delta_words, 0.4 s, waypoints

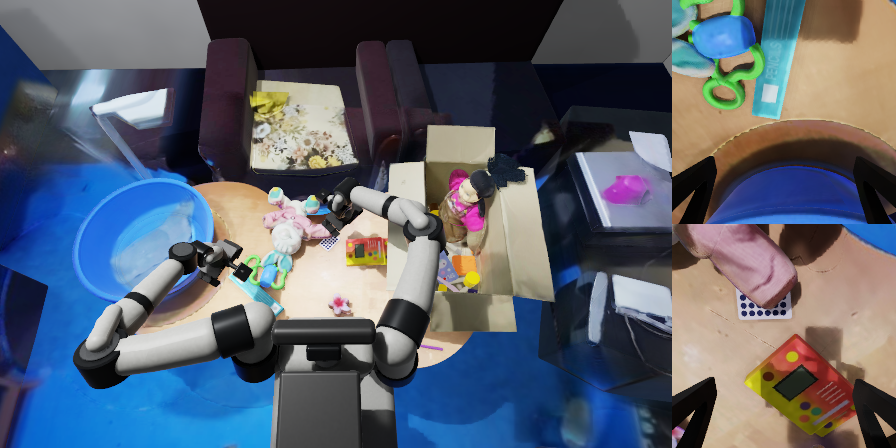R 3 1118 575, -8 99 8, 68 0 73, 86. L -349 1069 398, 0 100 1, -48 1 -88, 89. Camera 1271, -1 89 46, 100 1 0

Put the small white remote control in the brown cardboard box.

R left 34 down 107 near 3 tipaway 4 ccw 2 tipleft 4 open 1 L tipaway 0
